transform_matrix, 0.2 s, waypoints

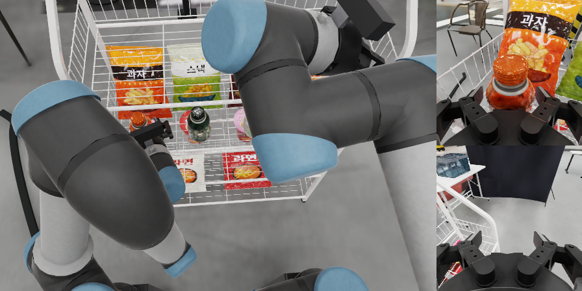R 320 -266 812, 27 -82 -50, -95 -31 0, 85. L 483 188 331, 82 34 -47, 38 -93 0, 85. Camera -13 -1 1238, 42 -3 -91, -7 -100 0
right matrix: 0.151 -0.951 0.269 0.320 -0.475 -0.309 -0.824 -0.266 0.867 -0.003 -0.498 0.812; gripper: 0.085
left matrix: 0.435 0.380 0.816 0.483 0.177 -0.925 0.336 0.188 0.883 -0.002 -0.470 0.331; gripper: 0.085

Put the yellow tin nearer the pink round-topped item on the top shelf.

right matrix: 0.152 -0.951 0.269 0.320 -0.475 -0.309 -0.824 -0.266 0.867 -0.003 -0.498 0.812
left matrix: 0.434 0.379 0.817 0.444 0.177 -0.925 0.335 0.173 0.883 -0.001 -0.469 0.339
